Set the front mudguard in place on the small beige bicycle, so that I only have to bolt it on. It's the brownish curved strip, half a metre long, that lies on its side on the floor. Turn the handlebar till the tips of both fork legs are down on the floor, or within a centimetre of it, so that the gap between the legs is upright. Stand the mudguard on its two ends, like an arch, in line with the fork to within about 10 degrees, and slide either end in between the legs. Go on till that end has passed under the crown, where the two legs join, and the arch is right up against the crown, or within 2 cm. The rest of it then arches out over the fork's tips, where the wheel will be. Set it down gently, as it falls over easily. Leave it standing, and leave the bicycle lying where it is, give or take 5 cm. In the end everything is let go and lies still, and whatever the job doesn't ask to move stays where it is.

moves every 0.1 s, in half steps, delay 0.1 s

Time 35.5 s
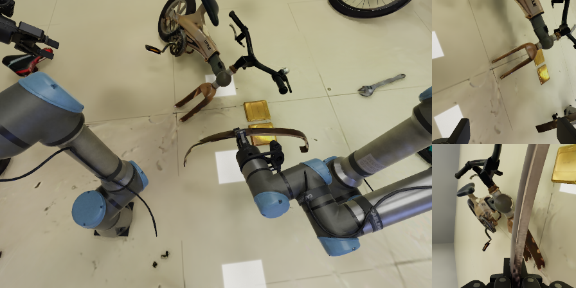C563 R514676351479540589521591464008 L364644409570570508570432479088

R485500498507502502492
R486498499507502502492
R487498498505502503492
R487498498
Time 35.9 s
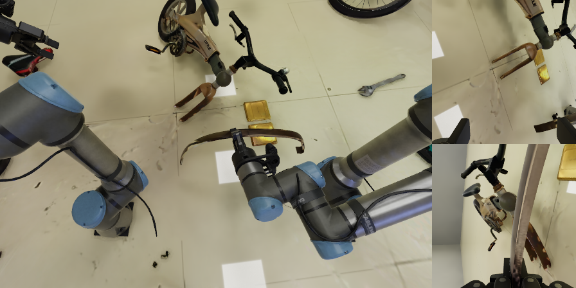C563 R511676350480536591519593468008 L364644409570570508570432479088

R490500498504500502492
R490500498
R492498500506500500492
R493498498
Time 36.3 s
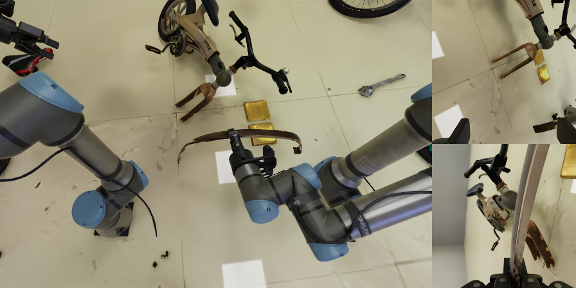C563 R509676350480534592519594470008 L364644409570570508570432479088

R494498500504502502492
R494500500
R494500500
R494500500503500500492
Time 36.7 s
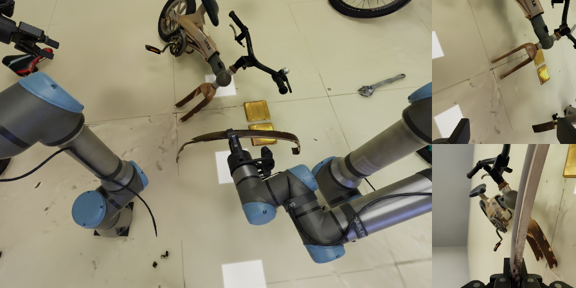C563 R508676350480532593518594471008 L364644409570570508570432479088

R494498500
R494498500
R493498498503502500492
R494500500
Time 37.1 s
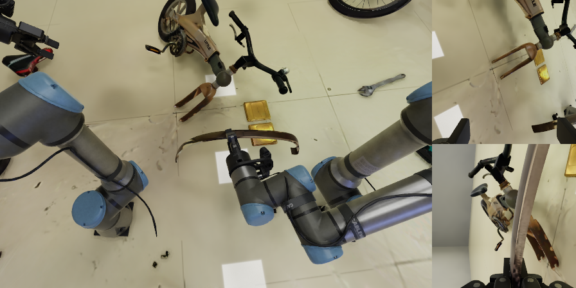C563 R508676350481531593518595473008 L364644409570570508570432479088

R494500500504502502492
R494498500
R494498500
R496498498
